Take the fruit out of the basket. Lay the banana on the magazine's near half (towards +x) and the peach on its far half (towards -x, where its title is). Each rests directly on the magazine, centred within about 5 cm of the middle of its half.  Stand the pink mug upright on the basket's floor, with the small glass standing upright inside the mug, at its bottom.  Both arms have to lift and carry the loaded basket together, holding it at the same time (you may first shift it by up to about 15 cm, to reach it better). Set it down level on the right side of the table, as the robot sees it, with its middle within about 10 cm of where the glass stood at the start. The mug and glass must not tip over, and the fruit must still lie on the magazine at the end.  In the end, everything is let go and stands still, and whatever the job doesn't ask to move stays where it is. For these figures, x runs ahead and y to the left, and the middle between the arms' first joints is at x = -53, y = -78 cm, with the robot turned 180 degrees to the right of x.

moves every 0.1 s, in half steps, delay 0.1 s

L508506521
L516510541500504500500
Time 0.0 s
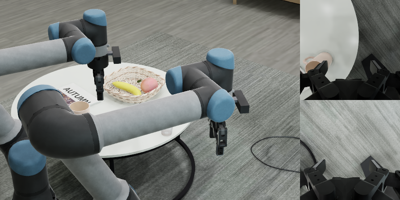C530 R552716556502600500510500400085 L457718641500600500513500401085

L532522582500508500500
L547532618500510500500
L560540647500512500500
L568544668500514500500
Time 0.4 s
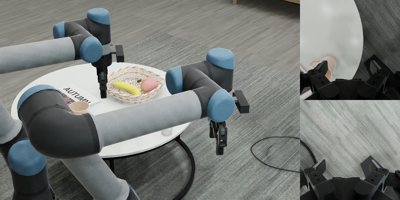C530 R552716556502600500510500400085 L462720651501600500510500400085

L571548679500516500500
L573550685500516500500
L574552687500516500500
L574554687500516500500
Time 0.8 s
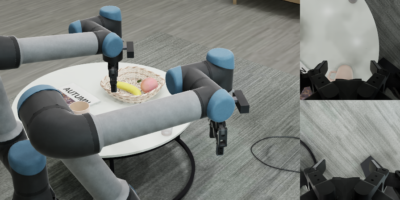C530 R552716556502600500510500400085 L471726672501600500504500400085

L572554687499516502500
L572554689499516502500
L572554689499516502500
L572554689500516500500
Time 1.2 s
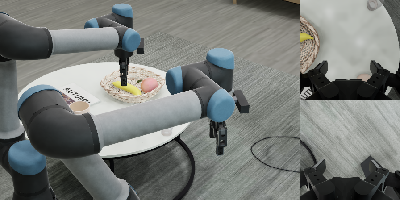C530 R552716556502600500510500400085 L479731691500600500498500400085

L574554689500516500500
L574554689500516500500
L574554687500516500500
L574554687498516501500
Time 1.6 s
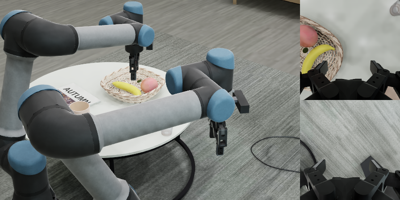C530 R552716556502600500510500400085 L489737717500600500490500400085

L570554684499516502500
L569554680499516502500
L557548652499512502500
L545540624500510500500
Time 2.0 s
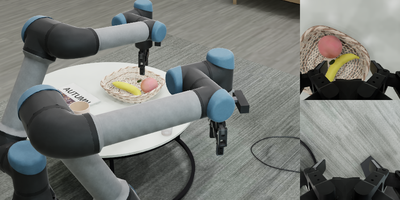C530 R552716556502600500510500400085 L498743738500600500484500401085

L529530583500506500500
L515522552
L506514527
L502510514
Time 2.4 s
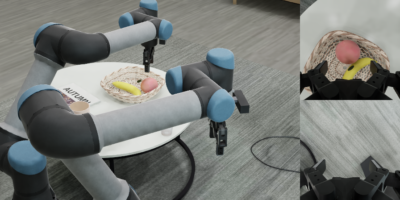C530 R552716556502600500510500400085 L502745748500600501481501402085

L498508507
L497508503
L496506501
L498504499
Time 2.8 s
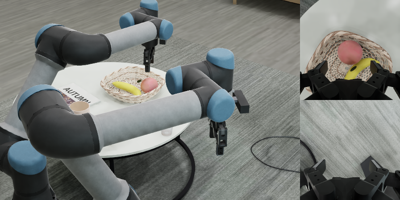C530 R552716556502600500510500400085 L502746749500600500481500402085

hold
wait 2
L499522498
L499544496
L499580496
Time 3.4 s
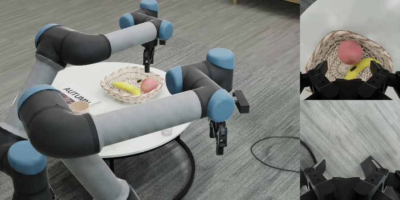C530 R552716556502600500510500400085 L502747749500600500481500402085

L499610496
L501614498
L501610498
L501594498
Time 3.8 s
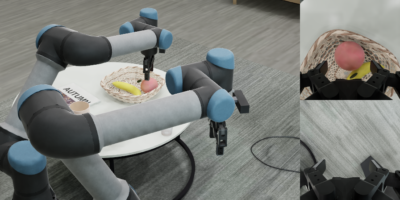C530 R552716556502600500510500400085 L501759749500600500481500402085

L501580498
L501568498
L501560498
L501544498
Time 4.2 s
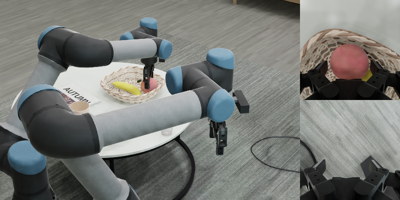C530 R552716556502600500510500400085 L501768749500600500481500402085

L501530498
L501518498
L501510498
L502506499
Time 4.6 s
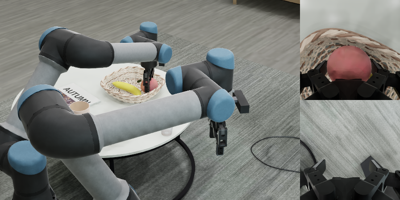C530 R552716556502600500510500400085 L501772749500600500481500402085

hold
hold
hold
L502496499
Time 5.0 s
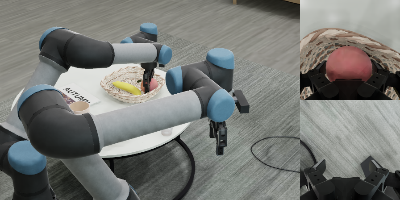C530 R552716556502600500510500400085 L501773748500600500481500402085

L502496499
L500496500
L500496500
L500496500
L500496500
L501494502500500500460
L501492502500500500460
L501494502500500500460
L500494500
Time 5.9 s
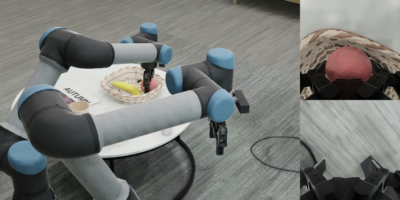C530 R552716556502600500510500400085 L501772748500600500481500402075

L500496500500500500460
L500498500500500500460
L500498500500500500460
L498474501500500500460
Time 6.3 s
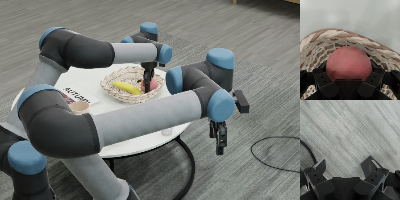C530 R552716556502600500510500400085 L501772748500600500481500402073

L498450501
L470414496
L442384494
L392386488
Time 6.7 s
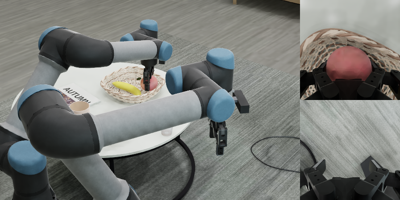C530 R552716556502600500510500400085 L500766748500600499481499402073

L354398484
L321430479
L301458477
L290482474
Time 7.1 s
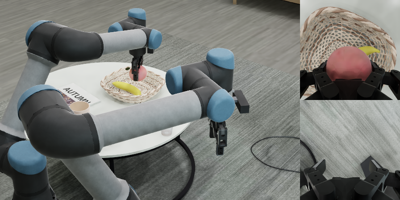C530 R552716556502600500510500400085 L483754746500600500481500402073

L286496473
L281504472
L281508472
L281510472
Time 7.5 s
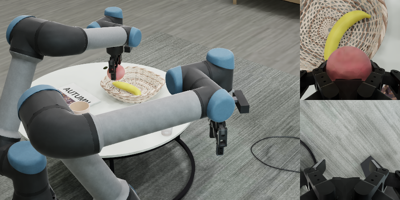C530 R552716556502600500510500400085 L458753744500600500481500402073

L281510472
L288518473
L292528471
L318554476
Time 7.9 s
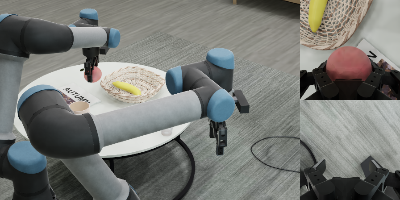C530 R552716556502600500510500400085 L436754741500600500481500402073

L344578479
L391582484
L428578488
L458568491
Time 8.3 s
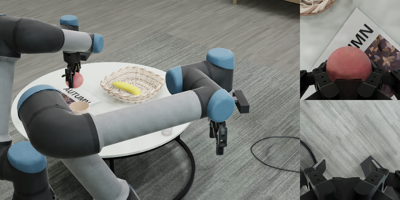C530 R552716556502600500510500400085 L416762739500600500481500402073

L477560494
L486546496
L491534496
L493524496
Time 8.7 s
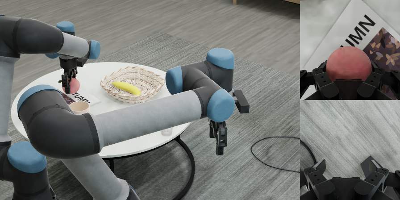C530 R552716556502600500510500400085 L414768738500600500481500402073

L493518496
L494512495
L495508497
L498504499
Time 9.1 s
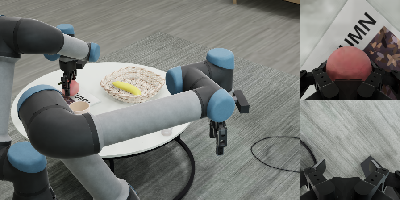C530 R552716556502600500510500400085 L413770738500600500481500402073

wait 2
L502496499
L502496499
L502496499
L502496501
L502496501
L502496501
L502496501
L502494501502500499514
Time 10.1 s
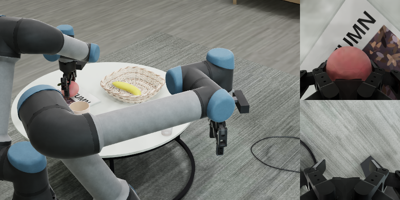C530 R552716556502600500510500400085 L413770738500600499481499402073

L501494502502500499512
L501494502502500499512
L501496502500500500512
L500498500500500500509
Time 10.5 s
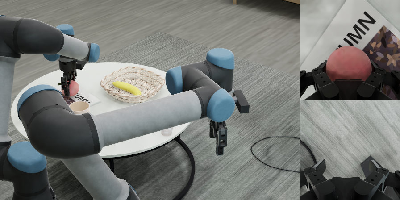C530 R552716556502600500510500400085 L413770738500600500481500402080

hold
hold
hold
hold
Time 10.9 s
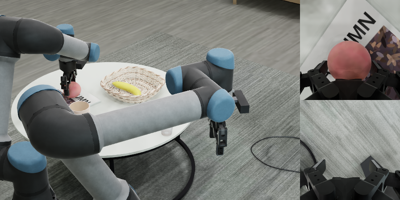C530 R552716556502600500510500400085 L413770738500600500481500402085

L500478500
L500454500
L511414503500504500500
L524378505500506500500
L570386513500518500473
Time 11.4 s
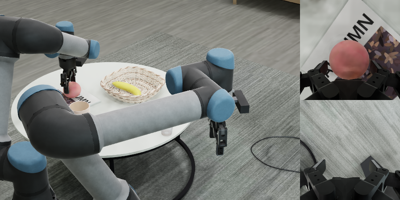C530 R552716556502600500510500400085 L414763738500600500481500402085

L616402518500530500473
L653430526500540500473
L679454529500548500490
L694470531500552500486
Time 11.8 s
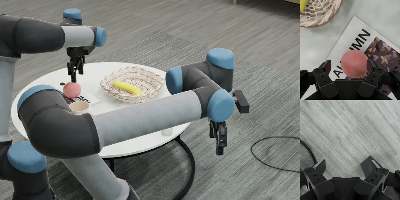C530 R552716556502600500510500400085 L428751741500600500469500405058

L701482531500552500500
L705488532500554500500
L706490534500554500500
L703492532498552501500
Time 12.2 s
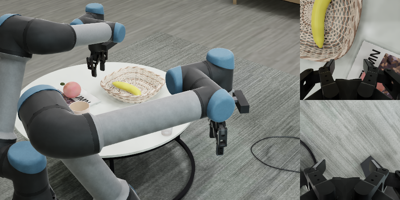C530 R552716556502600500510500400085 L451748744500600501449501414058

L699494531498552501500
L668496526498544501500
L640500522498536501500
L596504514498524501500
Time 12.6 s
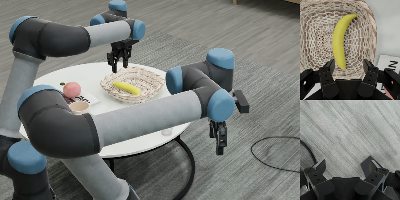C530 R552716556502600500510500400085 L474746748500600500433500426058

L559506508498514501500
L533508505498508501500
L515510502
L509510502
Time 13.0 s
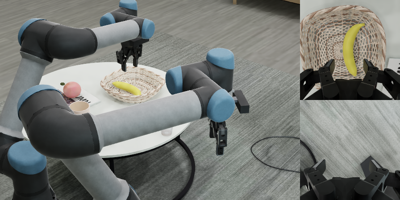C530 R552716556502600500510500400085 L481746749500600500429500430058

L504510501
L502510499
L500508500
L500504500
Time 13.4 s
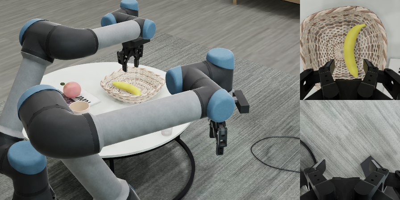C530 R552716556502600500510500400085 L481747749500600500428500430058

hold
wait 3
L500520500
L500542500502502499500
L500582500
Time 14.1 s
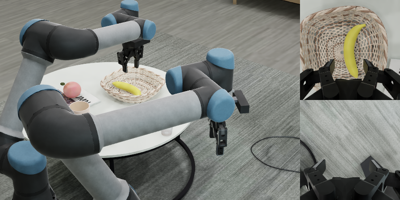C530 R552716556502600500510500400085 L481748749500600500428500431058

L502616499500504500500
L500622500
L499616498
L499598498
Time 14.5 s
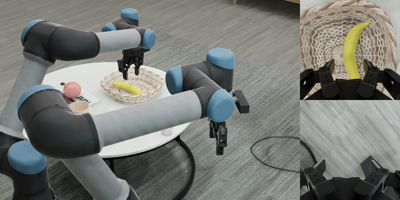C530 R552716556502600500510500400085 L481758750500600500427500431058

L499582498
L499570498
L499562496
L499546496
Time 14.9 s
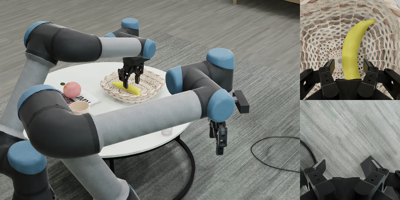C530 R552716556502600500510500400085 L482769750500600500427500432058

L499532496
L499520496
L499512498
L499508498
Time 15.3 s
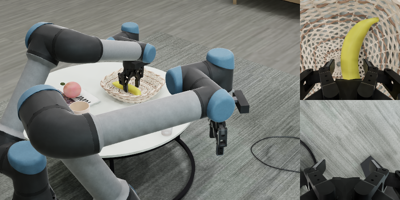C530 R552716556502600500510500400085 L481773749500600500427500432058

hold
hold
hold
hold
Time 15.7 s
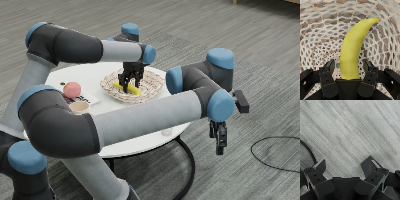C530 R552716556502600500510500400085 L481774749500600499427499432058

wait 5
L500496500
L501494502502500499460
L501494502502500499460
L501494502502500499460
L500494500
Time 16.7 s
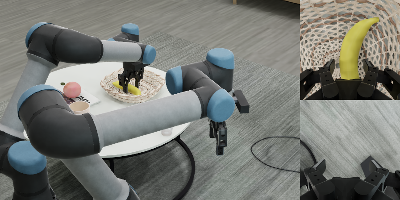C530 R552716556502600500510500400085 L481774749500600500427500432045

L500496500500500500460
L500496500500500500466
L499498498500500500466
L500498500500500500467
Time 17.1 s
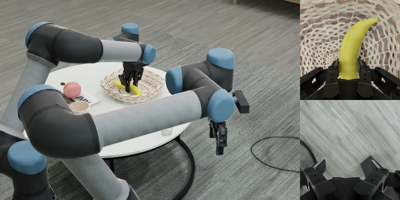C530 R552716556502600500510500400085 L481773749500600500427500432033

L500476500
L500452500
L493406498
L486364496
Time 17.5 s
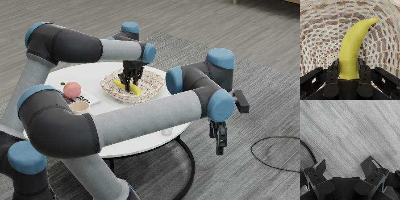C530 R552716556502600500510500400085 L481770749500600500427500432033

L444360481
L403366466
L360400449
L330432437
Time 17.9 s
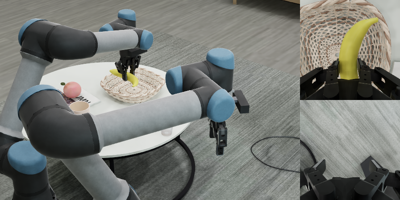C530 R552716556502600500510500400085 L475753746500600500427500432033

L311462430
L301480427
L297490426
L295494425
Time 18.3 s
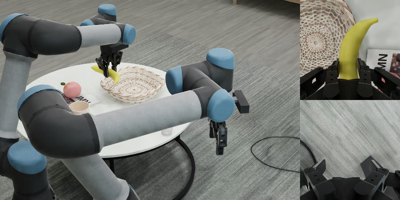C530 R552716556502600500510500400085 L453748738500600500427500432033

L294496423
L294498423
L294498423
L294500423
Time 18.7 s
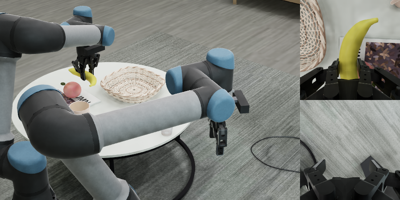C530 R552716556502600500510500400085 L428747729500600500427500432033

L298508424
L301516425
L326546434
L348576443
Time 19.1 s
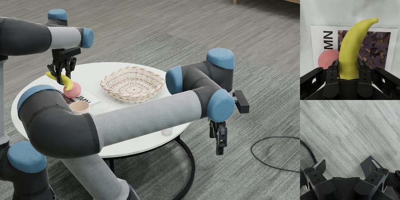C530 R552716556502600500510500400085 L405748720500600500427500432033

L392606459
L429628473
L460618485
L479606492
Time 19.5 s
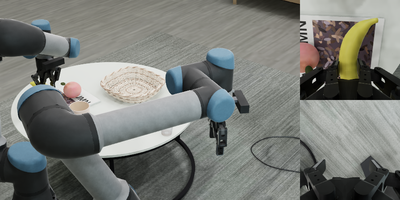C530 R552716556502600500510500400085 L393760716500600501427501432033

L488584495
L493568496
L495548497
L495534497
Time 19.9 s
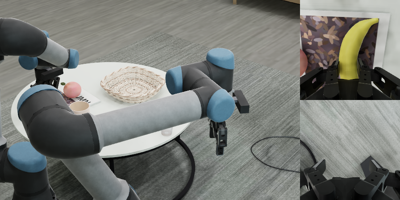C530 R552716556502600500510500400085 L392769716500600501427501432033

L495524497
L495516497
L496514499
L498510499
